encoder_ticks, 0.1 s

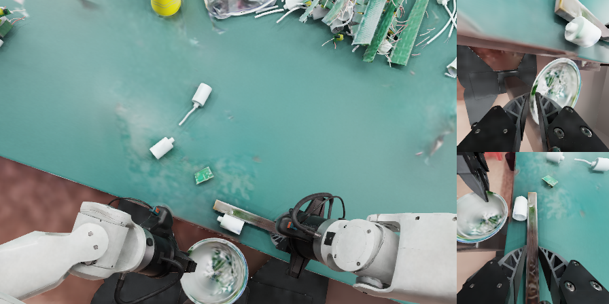R joints -156 50 103 -130 65 2 -9, 227 -95 18, 7 49 -87, 99 -11 2, 20. L joints 114 -36 -58 -134 -106 39 50, 118 64 -12, -2 -49 -87, -3 -87 49, 9. Camera 155 -13 866, 22 6 -97, 25 -97 0
269,2618,3220,573,2793,2074,1945,20,3345,1634,1392,519,846,2488,2620,9

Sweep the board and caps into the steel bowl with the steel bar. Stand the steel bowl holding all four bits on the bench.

254,2612,3201,524,2773,2085,1893,0,3352,1646,1384,522,856,2487,2595,0
